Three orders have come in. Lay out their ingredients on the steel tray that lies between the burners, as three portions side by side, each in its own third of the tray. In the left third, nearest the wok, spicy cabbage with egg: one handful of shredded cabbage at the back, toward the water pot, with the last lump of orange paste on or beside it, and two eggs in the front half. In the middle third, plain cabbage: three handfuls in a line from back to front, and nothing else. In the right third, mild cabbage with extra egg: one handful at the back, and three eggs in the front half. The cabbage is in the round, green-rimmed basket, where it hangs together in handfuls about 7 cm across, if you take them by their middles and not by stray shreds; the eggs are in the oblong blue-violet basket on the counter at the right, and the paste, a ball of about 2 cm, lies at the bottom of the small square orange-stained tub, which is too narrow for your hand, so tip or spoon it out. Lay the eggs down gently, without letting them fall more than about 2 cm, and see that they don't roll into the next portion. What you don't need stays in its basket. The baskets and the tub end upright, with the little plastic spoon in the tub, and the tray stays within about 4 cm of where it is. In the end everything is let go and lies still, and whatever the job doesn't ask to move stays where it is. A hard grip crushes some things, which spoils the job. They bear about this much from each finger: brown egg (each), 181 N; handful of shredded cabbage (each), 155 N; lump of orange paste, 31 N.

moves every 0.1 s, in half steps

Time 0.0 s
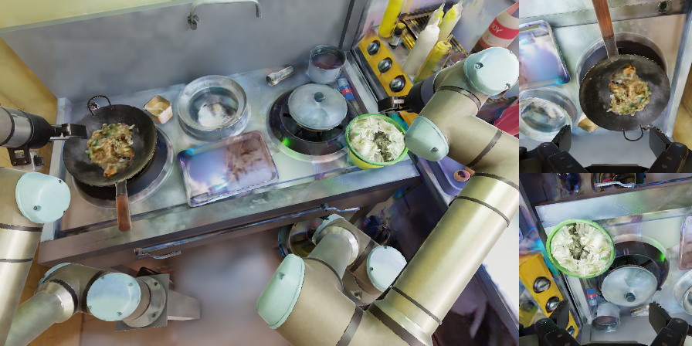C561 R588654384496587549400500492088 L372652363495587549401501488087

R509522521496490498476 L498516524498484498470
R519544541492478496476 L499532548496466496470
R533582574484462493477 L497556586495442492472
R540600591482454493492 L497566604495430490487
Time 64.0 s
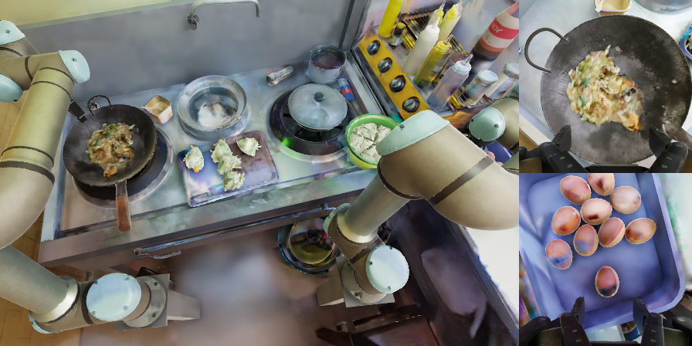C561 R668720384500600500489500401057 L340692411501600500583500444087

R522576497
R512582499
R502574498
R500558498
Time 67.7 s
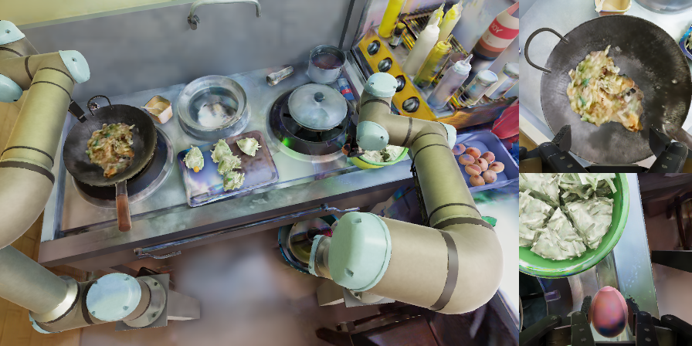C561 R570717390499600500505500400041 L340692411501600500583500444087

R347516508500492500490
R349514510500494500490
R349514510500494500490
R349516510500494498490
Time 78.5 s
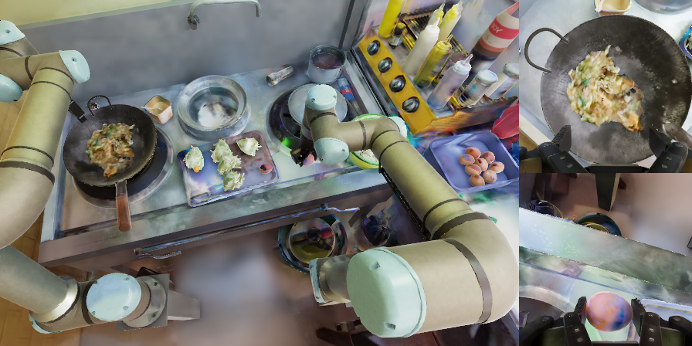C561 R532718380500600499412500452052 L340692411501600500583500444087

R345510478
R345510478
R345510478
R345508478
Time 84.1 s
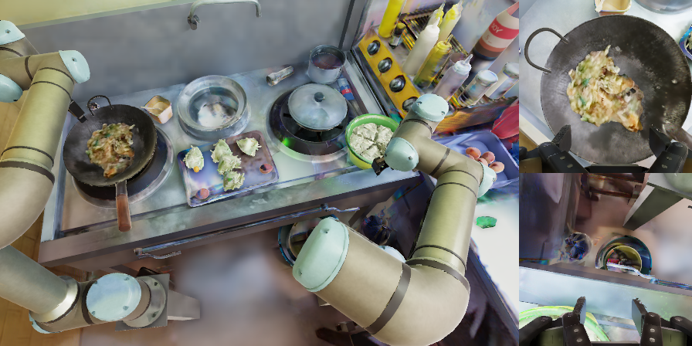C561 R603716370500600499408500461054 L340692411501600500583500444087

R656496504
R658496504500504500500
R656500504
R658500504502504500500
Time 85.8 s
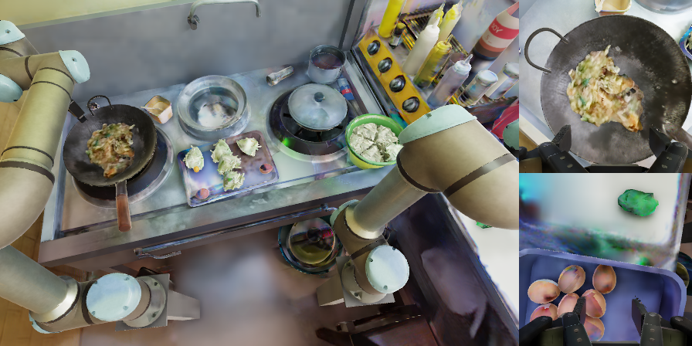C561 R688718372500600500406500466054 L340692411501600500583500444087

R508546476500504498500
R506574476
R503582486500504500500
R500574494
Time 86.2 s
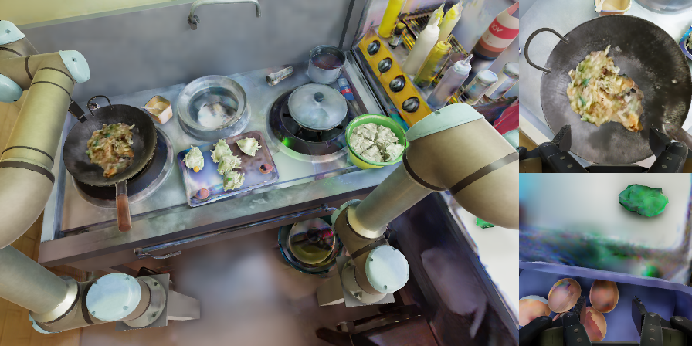C561 R689730369500600500405500468054 L340692411501600500583500444087

R502558496
R500546498
R500544500
R500528500500500500460
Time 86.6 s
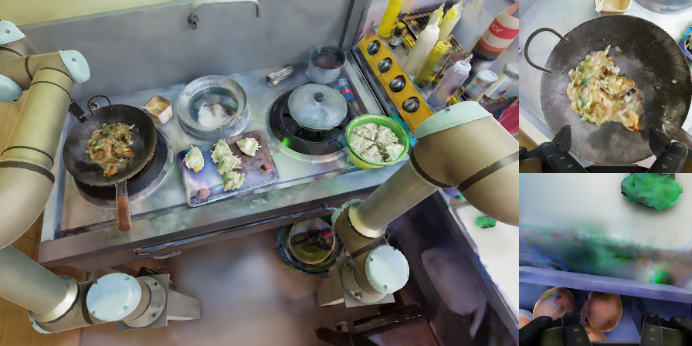C561 R689739369500600500405500469054 L340692411501600500583500444087

R500514500500500500460
R500502500500500500460
R500500500500500500460
R498500500500500500460
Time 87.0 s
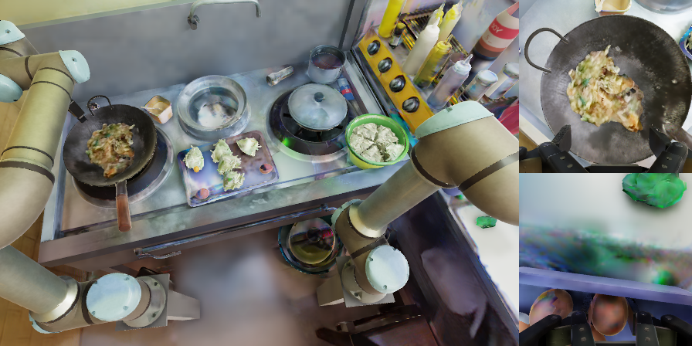C561 R689739369501600500405501469041 L340692411501600500583500444087

R498502500500500500460
R498464500
R500426500
R502392500
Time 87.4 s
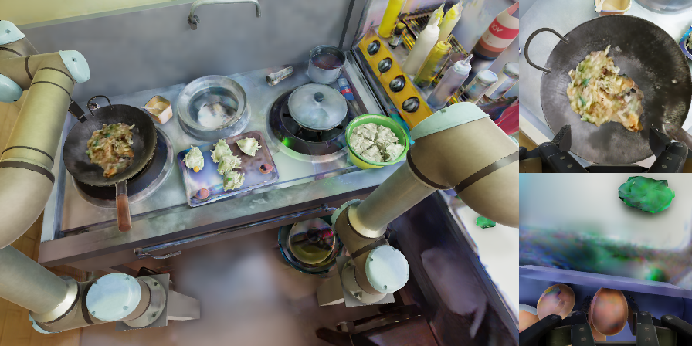C561 R689732368500600500405500469041 L340692411501600500583500444087

R502392500
R502430500
R502468500
hold
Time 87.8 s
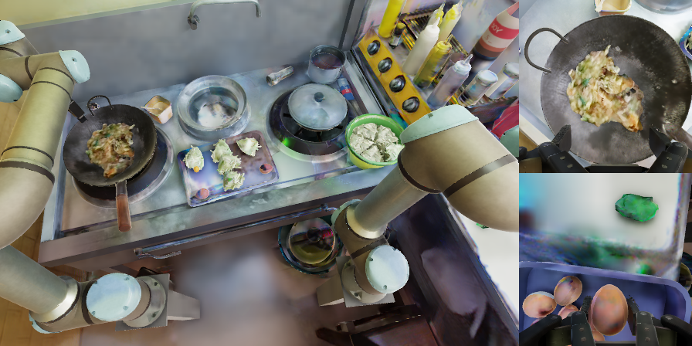C561 R689721368500600500405500469041 L340692411501600500583500444087

hold
R472496502
R444494504500502500490
R393490509500504500490
R367488512500506500490
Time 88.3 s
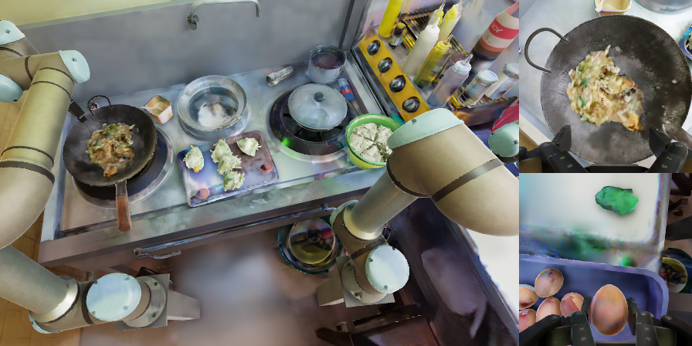C561 R677720369500600500404500471041 L340692411501600500583500444087

R343484512
R341484512500506500490
R339484512
R339486512500506500490
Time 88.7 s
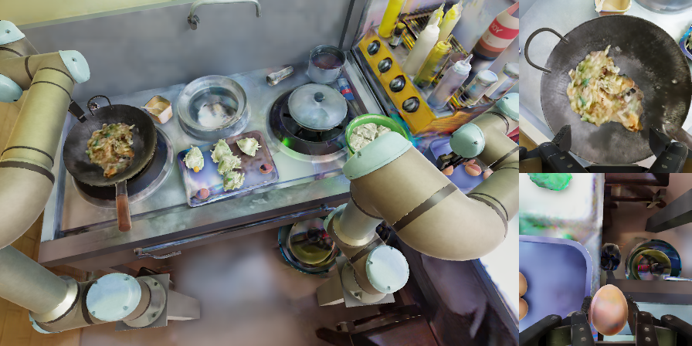C561 R648717372500600500403500474041 L340692411501600500583500444087

R341486512500506500490
R341486512500506500490
R341488512500506500490
R339490512
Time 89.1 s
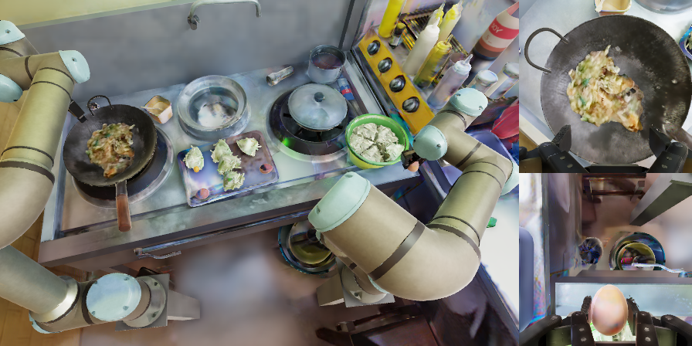C561 R619715374500600500403500477041 L340692411501600500583500444087

R339498510498506500490
R339502510498506500490
R339506510500506500490
R339508512500506500490
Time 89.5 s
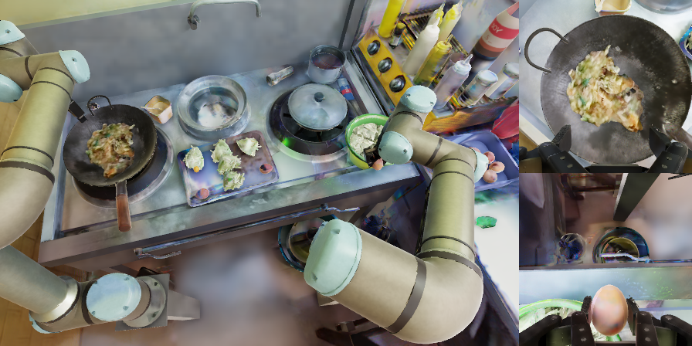C561 R590715376500600500402500481041 L340692411501600500583500444087

R339512512
R341514512500506500490
R343512514
R341514514500506498490
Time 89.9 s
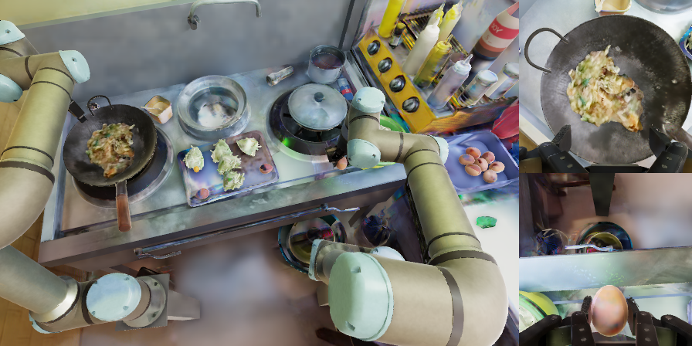C561 R561718378500600500401500484041 L340692411501600500583500444087

R341514514500506500490
R341514512500506500490
R341514514502506500490
R339514514
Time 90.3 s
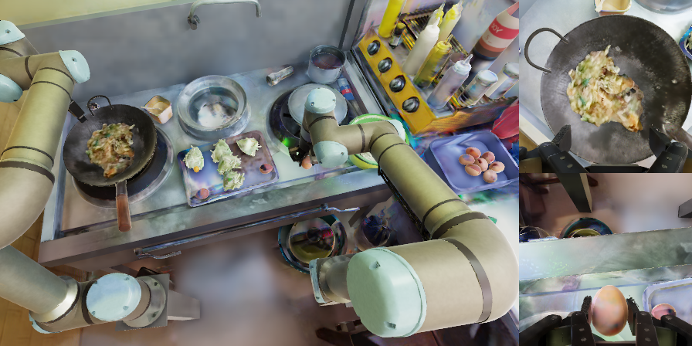C561 R532721380500600500401500488041 L340692411501600500583500444087

R341518514500506500490
R341520514500506500490
R347540512500506500490
R351558513500506500490
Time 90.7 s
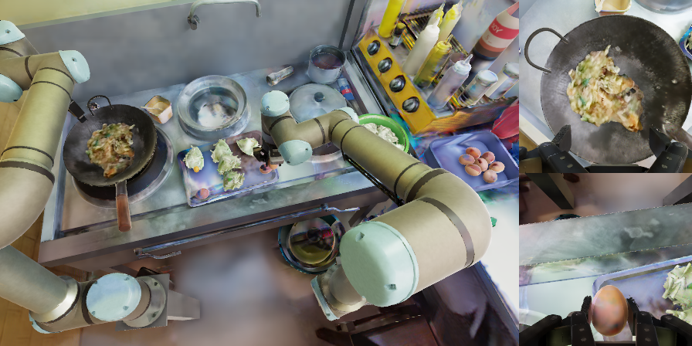C561 R503726383500600500400500491041 L340692411501600500583500444087

R393600509
R427626507
R474632500
R488618499
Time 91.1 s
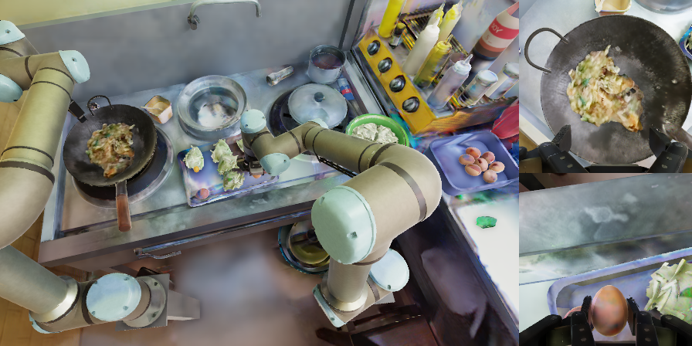C561 R491747384500600500400500493041 L340692411501600500583500444087

R502584498
R500560500
R500526500
R500512500
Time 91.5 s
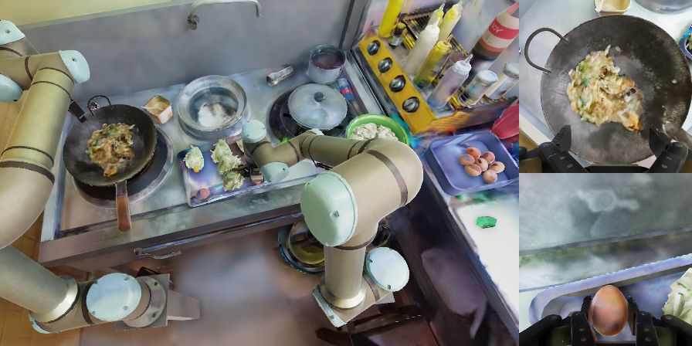C561 R491757384500600499400500493041 L340692411501600500583500444087

hold
hold
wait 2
R500500500500500500514
R500500500500500500512
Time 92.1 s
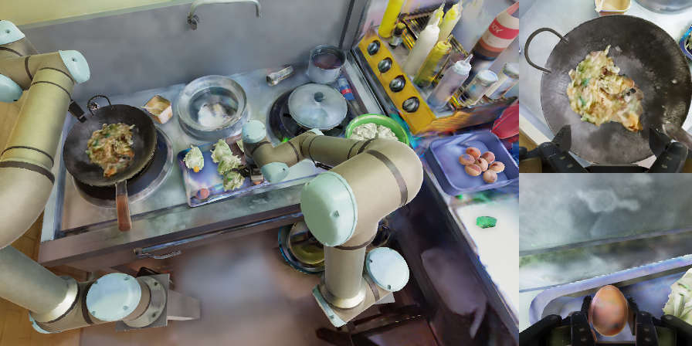C561 R491757384500600499400500493042 L340692411501600500583500444087

R500500500500500500512
R500500500500500500509
R500480500
R500460500
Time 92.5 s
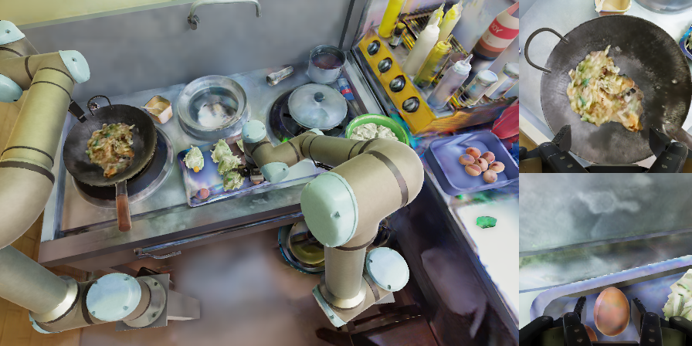C561 R491755383500600499400500493053 L340692411501600500583500444087

R500414502
R500384502
R522362501
R546362501502500500500
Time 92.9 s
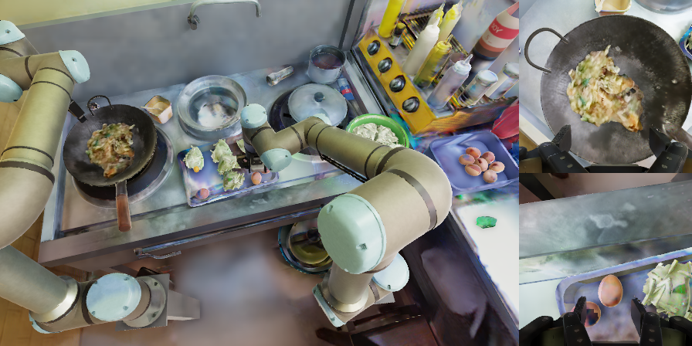C561 R493735383500600499400500493053 L340692411501600500583500444087

R594392500
R624420500
R652458498500498500500
R655472496
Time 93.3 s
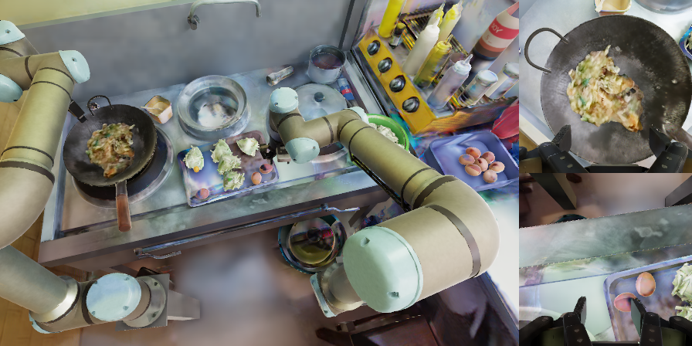C561 R516722383500600500400500492053 L340692411501600500583500444087

R657486494
R657486494
R659488496
R659488496500498500500
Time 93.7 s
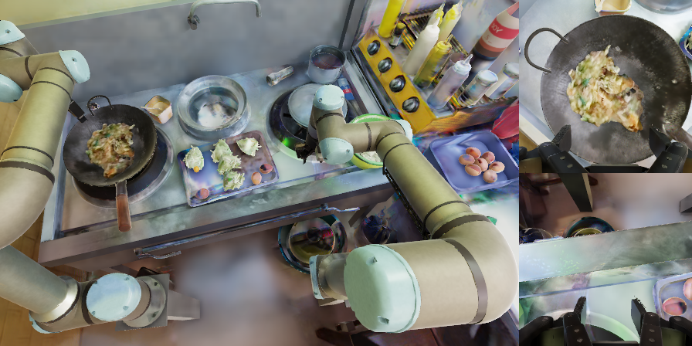C561 R544719382500600500400500491053 L340692411501600500583500444087

R659490496
R657488496
R657490496
R657488494
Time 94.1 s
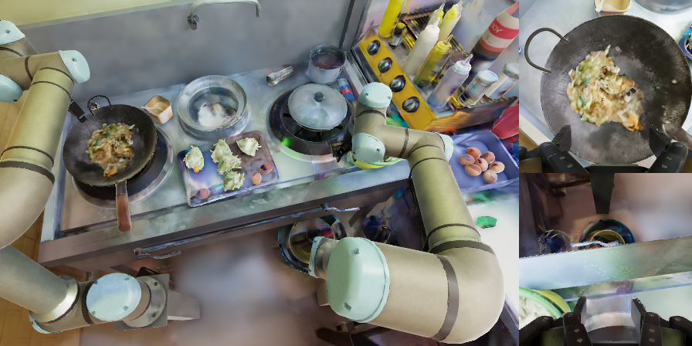C561 R573717382500600500400500491053 L340692411501600500583500444087

R657490494500498500500
R657490494
R659494496
R659494496
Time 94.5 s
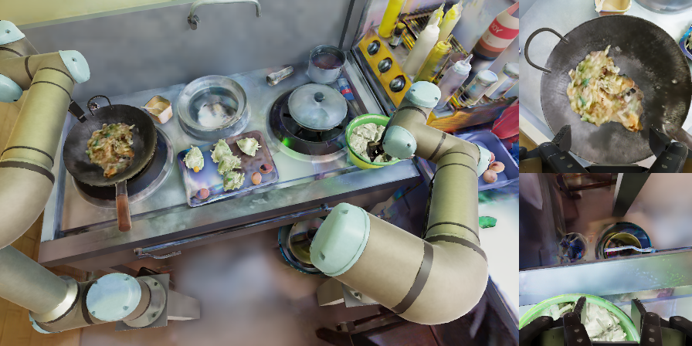C561 R601716381500600500401500490053 L340692411501600500583500444087

R658496498
R658496498500498500500
R660500498
R661502496
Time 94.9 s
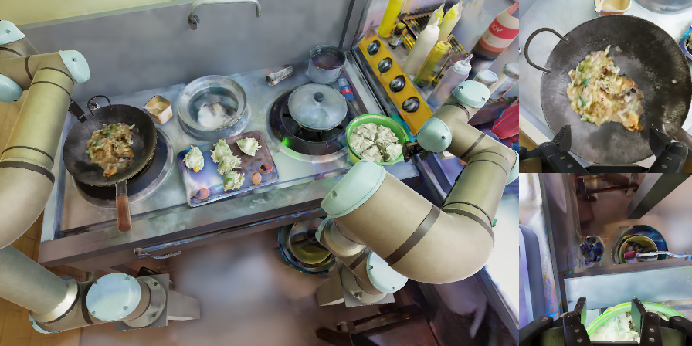C561 R630716380500600500401500489053 L340692411501600500583500444087

R661502496
R659502496500498500500
R659502496
R659504496
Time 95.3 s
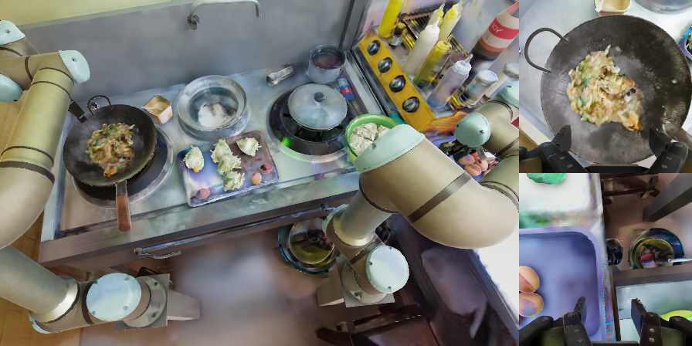C561 R659716379500600500401500488053 L340692411501600500583500444087

R661504496
R659504496
R657504496500498500500
R653504496
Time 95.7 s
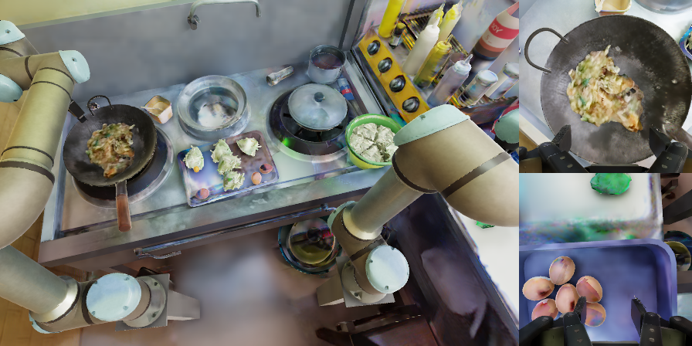C561 R687717378500600500401500487053 L340692411501600500583500444087

R624504498
R596502498
R548502499
R522502499
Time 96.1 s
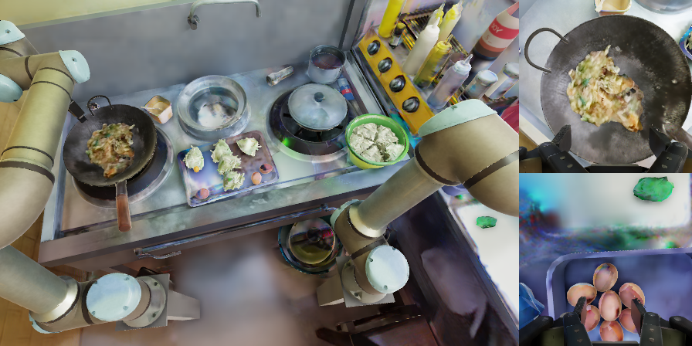C561 R703717378500600500401500487053 L340692411501600500583500444087

hold
hold
R505524484
R508548468
R508576466
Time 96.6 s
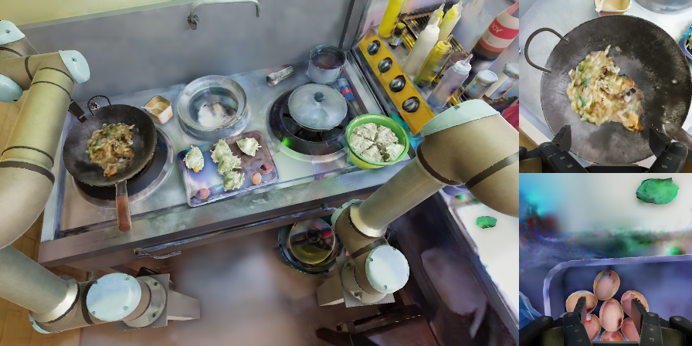C561 R704722375500600500401500487053 L340692411501600500583500444087

R505588478
R503578492
R500562496
R500548500
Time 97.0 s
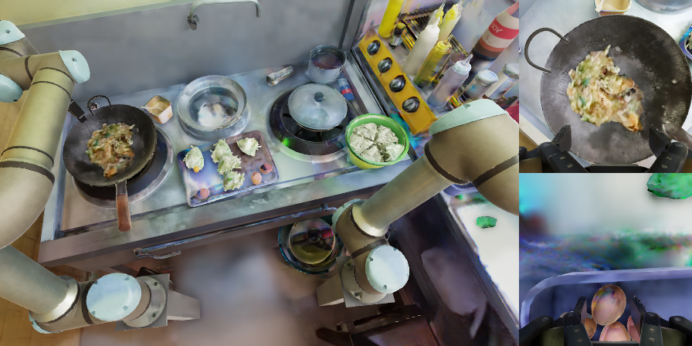C561 R704735373500600500401500487053 L340692411501600500583500444087

R500548500
R500532500500498500460
R500514500500498500460
R500502500500498500460
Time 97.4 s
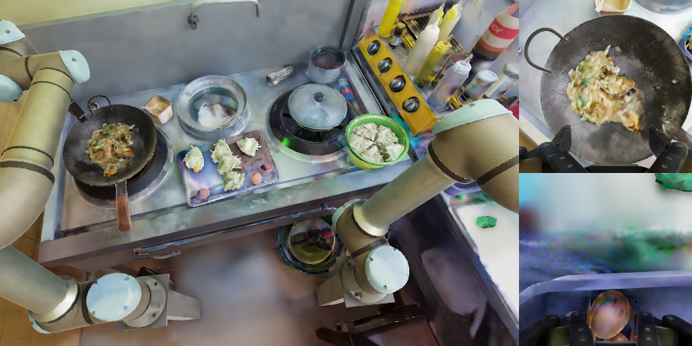C561 R704740373500600500401500486043 L340692411501600500583500444087

R500500500500500500460
R500500500500500500460
R500500500500500500460
R500464500
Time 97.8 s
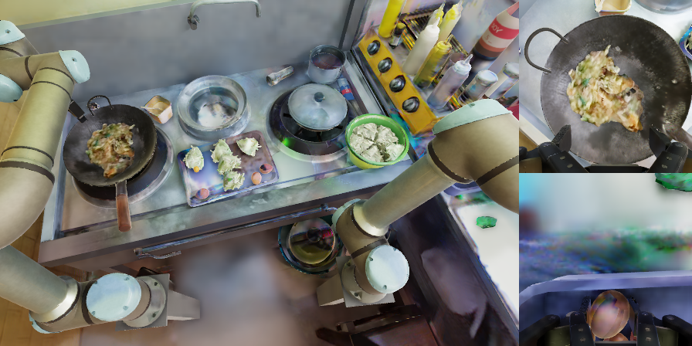C561 R704740373500600500401500486043 L340692411501600500583500444087

R500426500
R502392500
R502392500
R502430500
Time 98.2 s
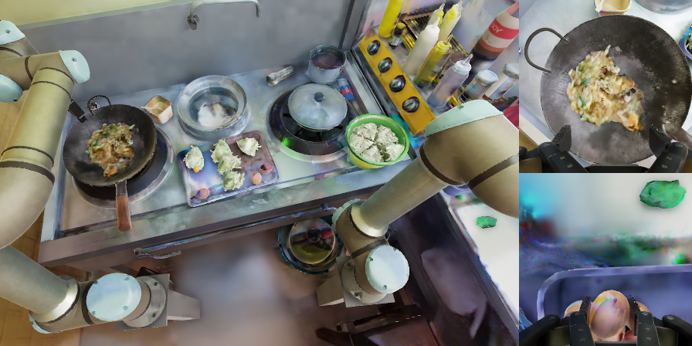C561 R704723373500600500401500486043 L340692411501600500583500444087

R502468500
hold
hold
R474496504
R445494507500496500490
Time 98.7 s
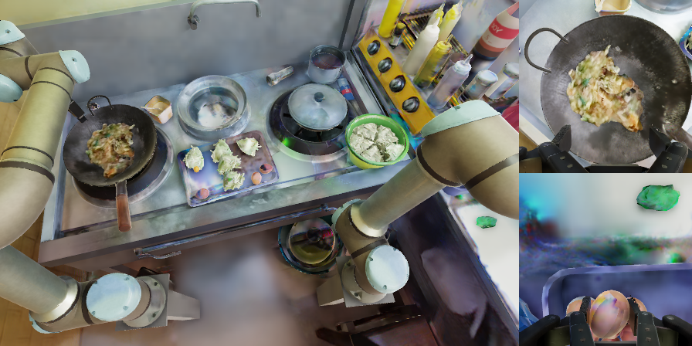C561 R702721373500600500401500486043 L340692411501600500583500444087

R397492514500492500490
R371492514500488500490
R349490516500488500490
R347488516500488500490
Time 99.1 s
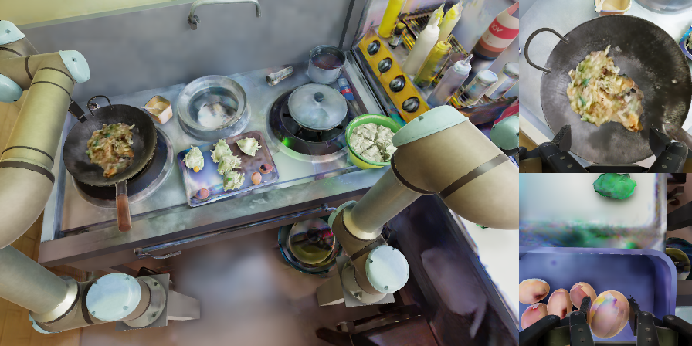C561 R679719376500600500402500479043 L340692411501600500583500444087

R345488518500488500490
R343488518500486500490
R343490516500486500490
R345490516500486500490
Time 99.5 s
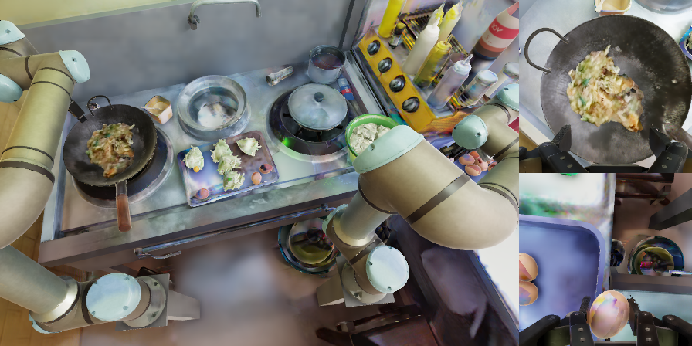C561 R651717379500600500404500471043 L340692411501600500583500444087

R345490516498488500490
R345490518498488500490
R343490516498488500490
R343494516500486500490
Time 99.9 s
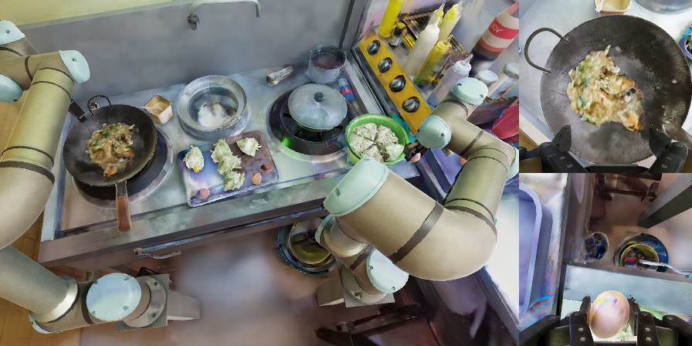C561 R623715382500600500407500464043 L340692411501600500583500444087

R343498514500486500490
R345500516500488500490
R345504516500488500490
R345506516500488500490
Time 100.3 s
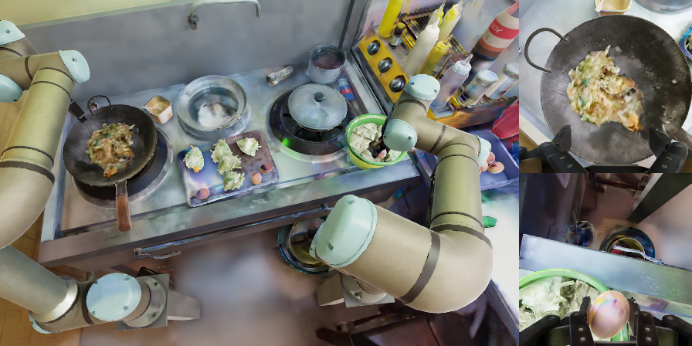C561 R594715386500600500410500456043 L340692411501600500583500444087

R343512514500486500490
R345512514500488500490
R345516516498488500490
R347516516498488500490
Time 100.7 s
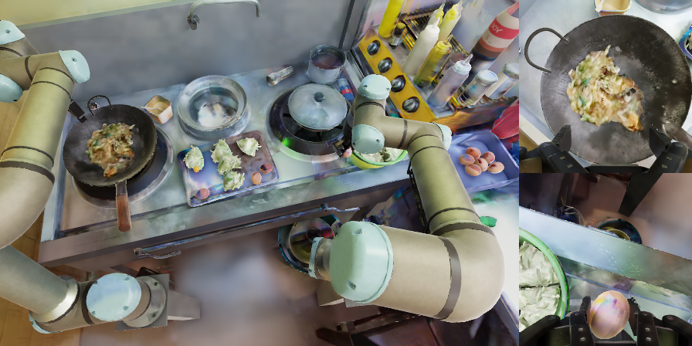C561 R566717389500600500414500449043 L340692411501600500583500444087

R347516518500486500490
R345516516500486500490
R345514518500486500490
R345516518500488500490
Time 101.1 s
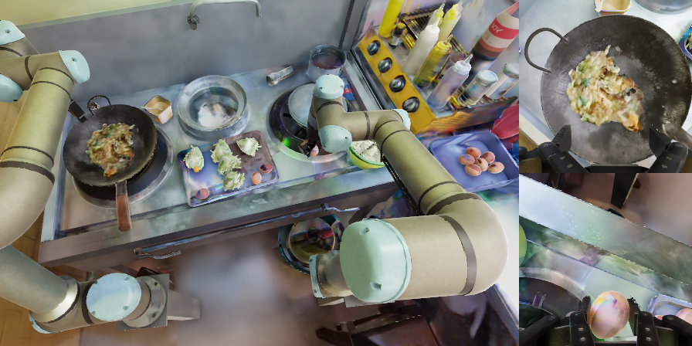C561 R538720392500600500419500442043 L340692411501600500583500444087

R345516518500488500490
R345516516500488500490
R347520516500486500490
R347526516500486500490
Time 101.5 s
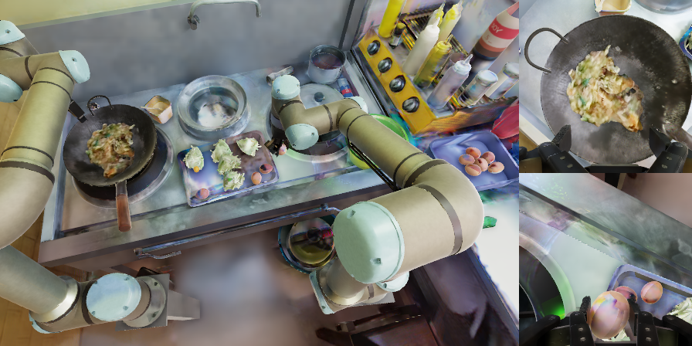C561 R510723395500600500424500435043 L340692411501600500583500444087

R355550517500488500490
R363568515500488500490
R407608508500492500490
R442630504
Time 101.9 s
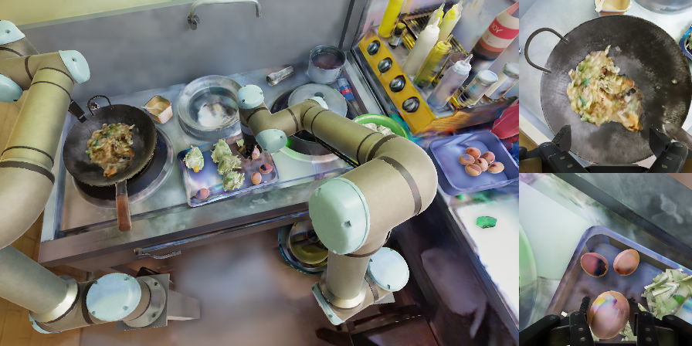C561 R489737398500600501428500431043 L340692411501600500583500444087

R482630499
R492610497
R502576498
R502556498
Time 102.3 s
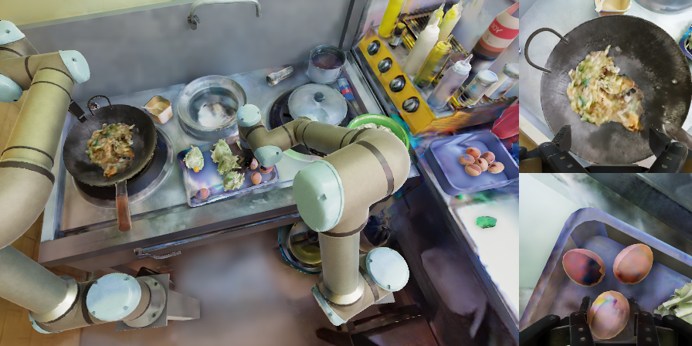C561 R487755398500600501428500431043 L340692411501600500583500444087

R500528498
R500514498
hold
hold
hold
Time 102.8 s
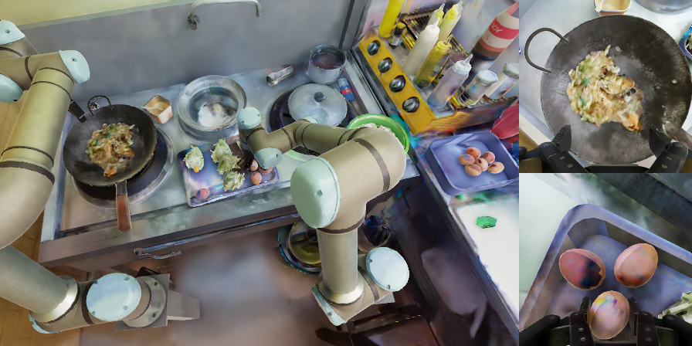C561 R487757398500600500428500431043 L340692411501600500583500444087

R500502498498500498514
R500500498498500498512
R500500500500500500512
R500500502500500500509
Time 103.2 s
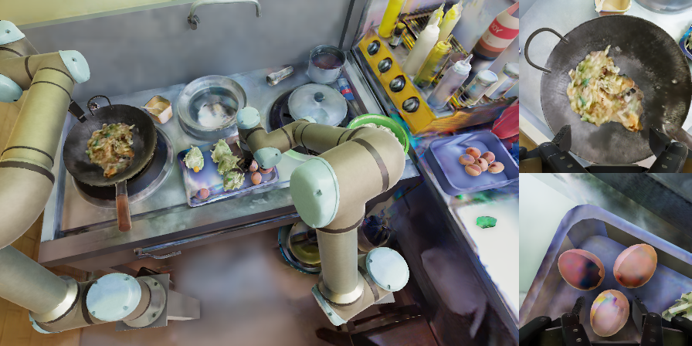C561 R487757397500600500428500431056 L340692411501600500583500444087

R500480500
R500458500
R500416500
R500388502
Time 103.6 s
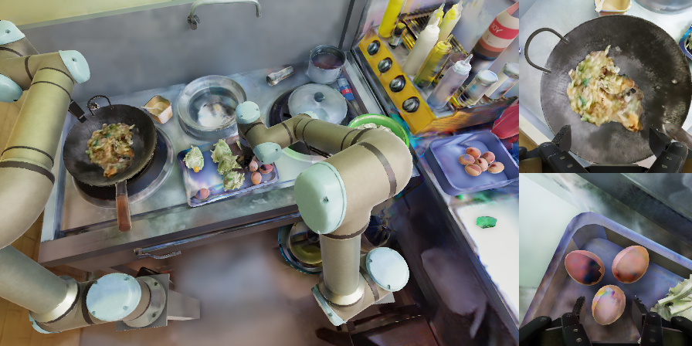C561 R487748397501600499428500431055 L340692411501600500583500444087

R522364499500508500509
R542364499500518500509
R590390496500526500509
R619420495502526500500
